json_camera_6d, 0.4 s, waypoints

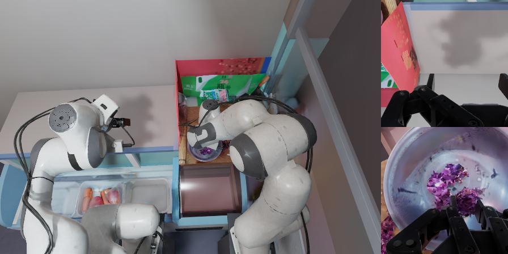R 74 84 1202, -2 52 86, -93 -33 17, 28. L -296 -11 863, 2 3 100, -100 5 2, 87. Camera 1136, -2 -51 -86
{"right": {"position": [0.074, 0.084, 1.202], "rotation": [-0.375, 0.788, -0.488, -0.927, -0.333, 0.175], "gripper": 0.028}, "left": {"position": [-0.296, -0.011, 0.863], "rotation": [0.046, 0.998, -0.031, -0.999, 0.047, 0.018], "gripper": 0.087}}

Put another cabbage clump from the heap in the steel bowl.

{"right": {"position": [0.073, 0.094, 1.210], "rotation": [-0.385, 0.787, -0.482, -0.923, -0.342, 0.177], "gripper": 0.028}, "left": {"position": [-0.296, -0.011, 0.863], "rotation": [0.046, 0.998, -0.031, -0.999, 0.047, 0.018], "gripper": 0.087}}
